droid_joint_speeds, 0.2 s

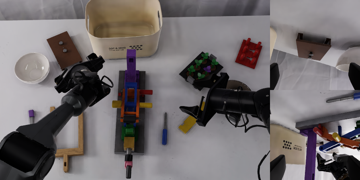R joints -13 98 -58 67 50 71, 386 -179 150, 42 66 -62, -86 52 -4, 84. L joints -31 124 -90 57 44 77, 517 164 95, 66 32 -68, -54 83 -14, 93. Camera -3 -4 968, 45 -1 -89, -3 -100 0

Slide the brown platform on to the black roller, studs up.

[0.00, 0.00, 0.00, 0.00, 0.00, 0.00, 0.15, 0.06, 0.15, -0.12, 0.10, -0.03, 0.12, 0.06]
